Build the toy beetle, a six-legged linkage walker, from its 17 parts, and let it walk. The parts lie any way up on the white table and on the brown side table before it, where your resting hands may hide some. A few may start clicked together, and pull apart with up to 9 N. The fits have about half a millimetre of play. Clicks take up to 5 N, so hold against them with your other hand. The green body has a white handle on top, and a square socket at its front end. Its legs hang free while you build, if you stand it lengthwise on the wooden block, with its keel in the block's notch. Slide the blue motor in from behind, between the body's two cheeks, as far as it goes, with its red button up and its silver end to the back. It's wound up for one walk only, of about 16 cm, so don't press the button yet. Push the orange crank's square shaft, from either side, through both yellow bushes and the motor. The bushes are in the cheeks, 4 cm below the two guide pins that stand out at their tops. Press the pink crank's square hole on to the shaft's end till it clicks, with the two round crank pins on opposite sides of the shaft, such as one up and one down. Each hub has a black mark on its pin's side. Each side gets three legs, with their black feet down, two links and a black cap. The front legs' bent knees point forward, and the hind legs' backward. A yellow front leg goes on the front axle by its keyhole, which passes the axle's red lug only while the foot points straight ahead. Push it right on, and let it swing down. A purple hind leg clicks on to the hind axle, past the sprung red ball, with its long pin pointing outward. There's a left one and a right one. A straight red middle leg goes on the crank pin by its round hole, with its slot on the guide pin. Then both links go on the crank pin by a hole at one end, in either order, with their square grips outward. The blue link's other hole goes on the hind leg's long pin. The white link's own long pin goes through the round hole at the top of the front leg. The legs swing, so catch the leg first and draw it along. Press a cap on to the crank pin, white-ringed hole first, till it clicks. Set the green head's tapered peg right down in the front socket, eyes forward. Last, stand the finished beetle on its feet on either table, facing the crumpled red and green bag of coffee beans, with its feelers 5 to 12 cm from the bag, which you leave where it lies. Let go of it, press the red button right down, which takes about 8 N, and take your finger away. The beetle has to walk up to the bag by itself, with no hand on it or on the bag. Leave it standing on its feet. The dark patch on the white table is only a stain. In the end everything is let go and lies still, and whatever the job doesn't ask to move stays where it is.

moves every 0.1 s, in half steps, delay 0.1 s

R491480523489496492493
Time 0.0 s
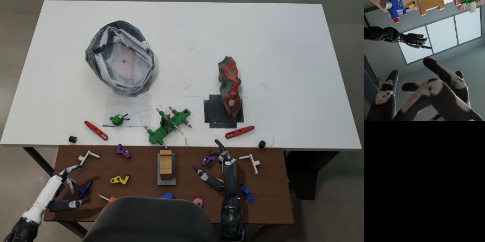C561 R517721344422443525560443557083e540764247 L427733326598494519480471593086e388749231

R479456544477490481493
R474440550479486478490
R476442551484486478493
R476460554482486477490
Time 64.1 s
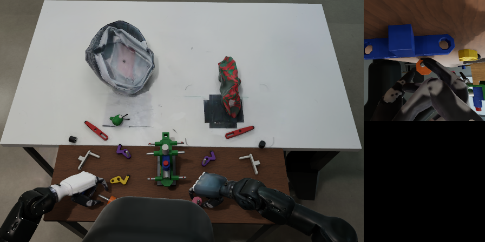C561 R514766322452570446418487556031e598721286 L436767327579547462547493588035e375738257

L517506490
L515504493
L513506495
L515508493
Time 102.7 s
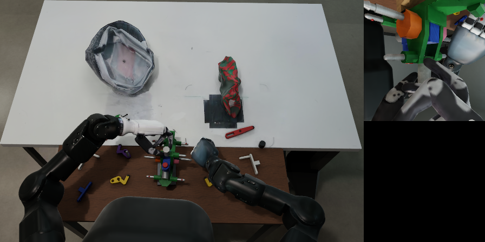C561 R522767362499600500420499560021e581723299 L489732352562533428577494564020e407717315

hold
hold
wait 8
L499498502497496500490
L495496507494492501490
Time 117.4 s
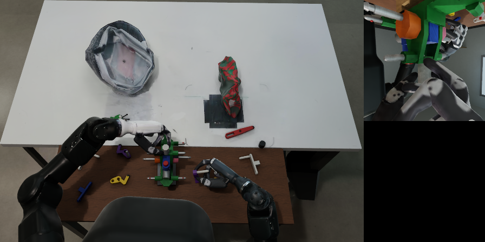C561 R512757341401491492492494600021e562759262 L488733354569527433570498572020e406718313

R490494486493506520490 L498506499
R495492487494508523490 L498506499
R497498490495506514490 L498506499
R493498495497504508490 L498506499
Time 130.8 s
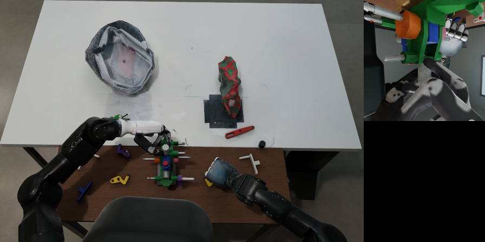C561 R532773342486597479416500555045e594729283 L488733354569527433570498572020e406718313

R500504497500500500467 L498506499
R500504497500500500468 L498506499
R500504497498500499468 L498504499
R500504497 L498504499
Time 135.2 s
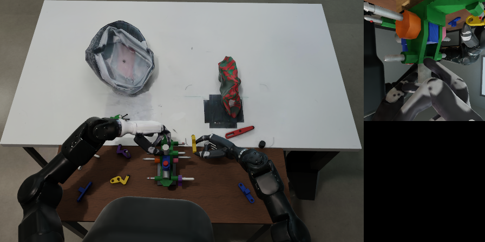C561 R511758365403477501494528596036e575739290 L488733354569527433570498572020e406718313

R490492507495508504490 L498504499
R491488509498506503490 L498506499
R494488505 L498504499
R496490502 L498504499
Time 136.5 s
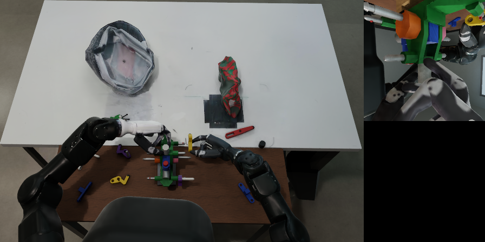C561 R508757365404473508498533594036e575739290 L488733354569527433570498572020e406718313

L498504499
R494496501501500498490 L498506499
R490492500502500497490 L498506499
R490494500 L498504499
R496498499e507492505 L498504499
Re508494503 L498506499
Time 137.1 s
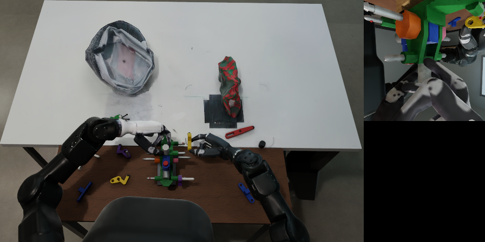C561 R507756366404473508499532595036e575739290 L488733354569527433570498572020e406718313

L498504499
R505498503 L498504499
L498506499
L498506499
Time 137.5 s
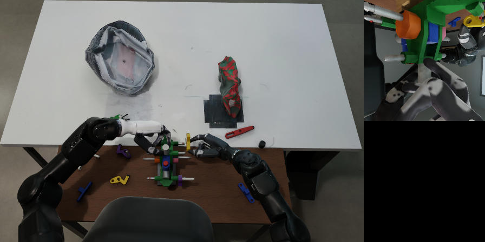C561 R507756365404474508499532595036e575738290 L488733354569527433570498572020e406718313

L498504499
L498504499
L498506499
L498506499
R496500499 L498504499
R494500498 L498504499
R490500497 L498504499
R487500498e509486509 L498504499
R487502498e512482511 L498506499
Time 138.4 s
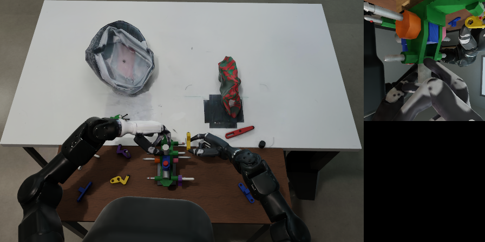C561 R506756366404474508499532595036e575738291 L488733354569527433570498572020e406718313

R496498502 L498506499
L498504499
L498504499
L498504499
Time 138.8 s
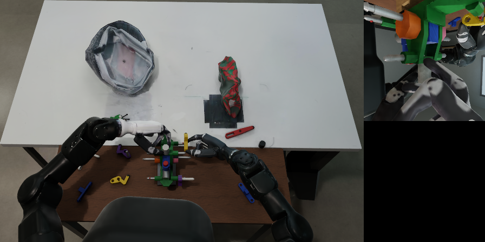C561 R505756366404474508499532595036e576736292 L488733354569527433570498572020e406718313

L498506499
L498504499
L498504499
L498506499
L498504499
R493500500 L498504499
R488500499 L498506499
R486500500 L498506499
R486500500e506488509 L498504499
R486498500e506486509 L498504499
L498506499
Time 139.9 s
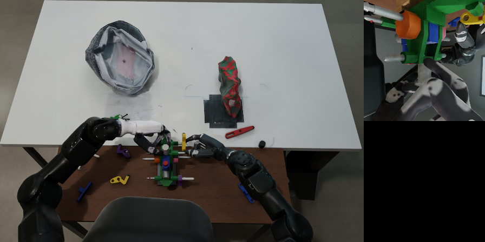C561 R502756366404473508499532595036e576735293 L488733354569527433570498572020e405718313

L498506499
L498504499
L498504499
L498504499
L498504499
L498504499
R496500499500502503490 L498504499
R488500499 L498506499
R484500498 L498504499
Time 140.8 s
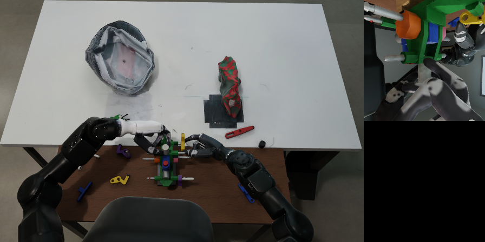C561 R502756366404474508499532595036e576734293 L488733354569528433570498572020e405718313

R481500499e502488511 L498506499
R486500500e505486511 L498504499
L498504499
L498504499
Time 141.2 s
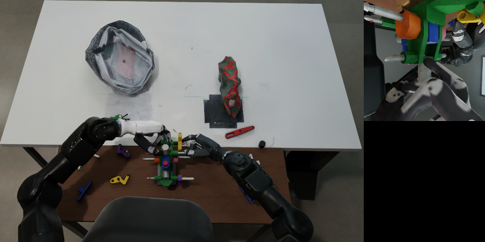C561 R500756366404473509500532595036e576734294 L488733354569528433570498572020e405718313

L498504499
L498504499
L498504499
L498504499
L498504499
L498504499
R500500500500500503490 L498504499
R500502500500500503524 L498504499
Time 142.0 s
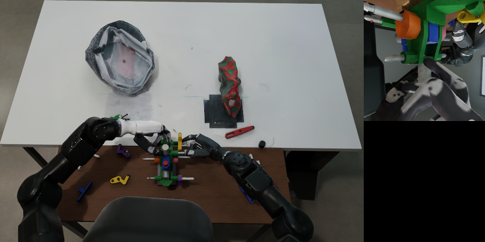C561 R500756366404473509500532595036e576733295 L488733354569528433570498572020e405718313

R500502500499500502524e505492503 L498504499
R500500500500500500515e507492505 L498504499
R505502503500502497505 L498504499
R506504502 L498504499
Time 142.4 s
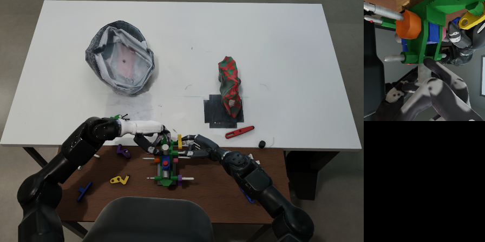C561 R498756365405471507498532595049e576733295 L488733354569528433570498572020e405718313

R506504502 L498506499
R506504502 L498506499
R503504502 L498504499
L498504499
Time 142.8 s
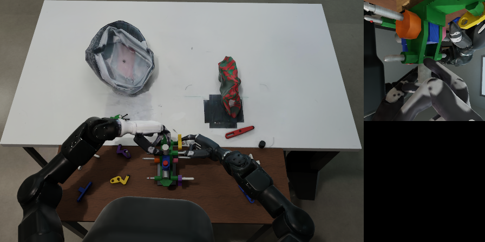C561 R499756365404472508499532595049e577733295 L488733354569528433570498572020e405718313

L498504499
L498504499
L498504499
L498504499
L498506499
L498504499
R525506496 L498504499
R552514496 L498504499
R563520501505496489500 L498504499
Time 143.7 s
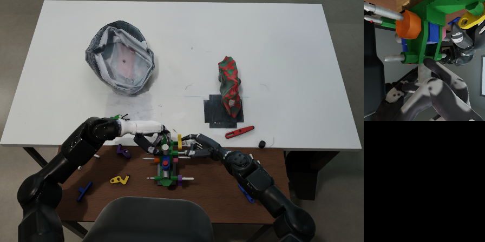C561 R501756365405471508498531595049e578732295 L488733354569528433570498572020e405718313

R559522508511492478500 L498504499
R547510514515486472500e524454522 L498504499
R539498521519484470500e518446530 L498504499
R537490527522484469496 L498504499
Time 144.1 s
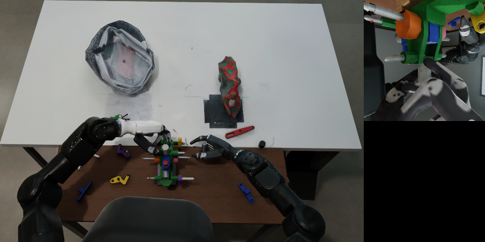C561 R511761366401485499495525597049e582727296 L488733354569528433570498572020e405718313

R537488527520484468500 L498504499
R535494523519484467500 L498504499
R533494523519484467500 L498504499
R533494523517486466494 L498504499
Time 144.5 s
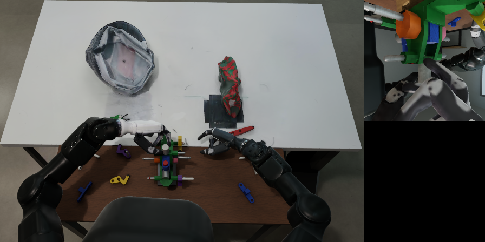C561 R518762370401509487488513598049e584719301 L488733354569528433570498572020e405718313

R531492522517486466494 L498504499
R529492521516486467495 L498504499
R532494520514486466500 L498504499
R532496520516486464495 L498506499
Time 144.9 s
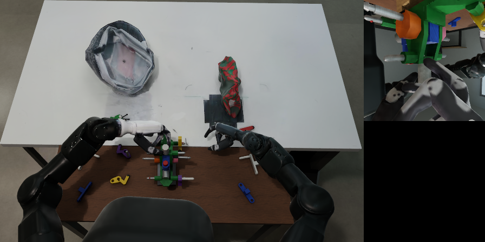C561 R524763373408535480481506598045e584711304 L488733354569528433570498572020e405718313

R529494521516488464500 L500506497
R528494520516490464495 L498504499
R528494520514490463500 L498504499
R526494519513490465500 L498504499
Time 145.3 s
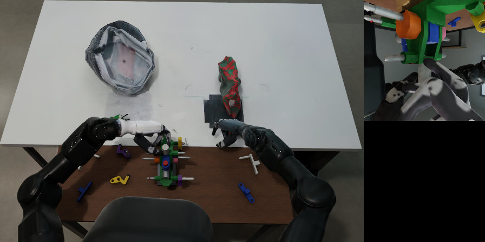C561 R532764377423559478474503597039e583705307 L488733354569528433570498572020e405718313

R525494520514490463500 L498504499
R523496519514492463500 L498504499
R522496518513492465500 L498504499
R520498517513492465500 L498504499
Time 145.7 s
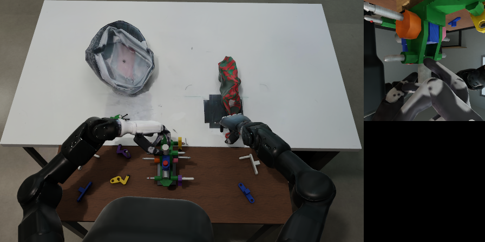C561 R540764381443580480470502595038e581700310 L488733354569528433570498572020e405718313

R517500517514494463500 L498504499
R516500516514494463500 L498504499
R511500515513494465500 L498504499
R499498509507496480500e487508505 L498504499
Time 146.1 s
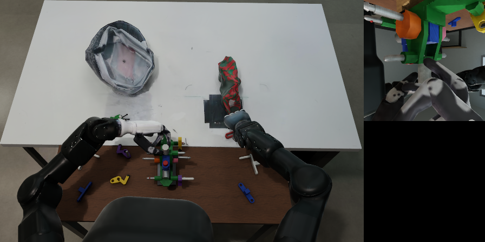C561 R547765384467594488467501594038e579697312 L488733354569528433570498572020e405718313

R497500508507496483500e488512503 L498504499
R508512503508498479500 L498504499
R510516500505500479500 L498504499
R497508500501498488500 L498506499
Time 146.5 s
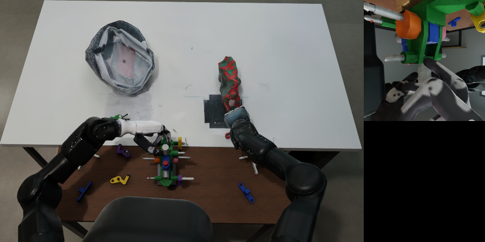C561 R549764387482598494466499594038e576697313 L488733354569528433570498572020e405718313

R497506500503498490500 L498504499
R505504503505500486500e492516501 L498504499
R507504505504500483500e491520499 L498504499
R504512501503500485500 L498504499
